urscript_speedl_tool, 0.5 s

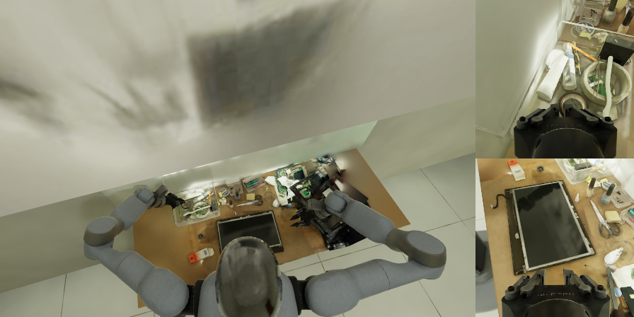R 250 1247 469, -53 85 3, 6 1 100, 29. L -338 1349 640, 48 81 33, 57 0 -82, 9. Camera 1389, -2 82 57, 100 2 0

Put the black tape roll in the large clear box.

speedl(in_tool([0.000, 0.000, 0.000, 0.00, 0.00, 0.00]), a=5) # right
rq_move(180) # right
speedl(in_tool([-0.017, -0.001, 0.018, 0.00, 0.00, 0.00]), a=5) # left
rq_move(255) # left
